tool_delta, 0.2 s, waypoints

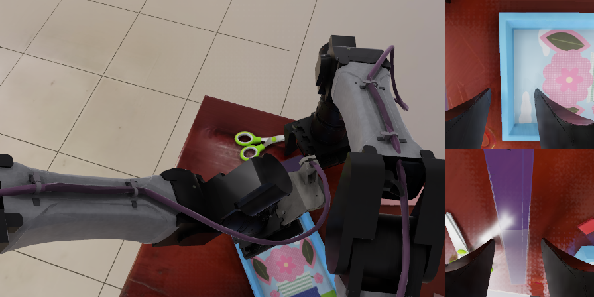R 140 685 328, -1 100 -4, 37 -3 -93, 52. L 71 672 203, 60 78 20, 32 0 -95, 48. Camera 698, 0 89 46, 100 0 0

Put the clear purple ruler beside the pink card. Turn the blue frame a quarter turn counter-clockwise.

R500500500500500500460 L500500500500500500478
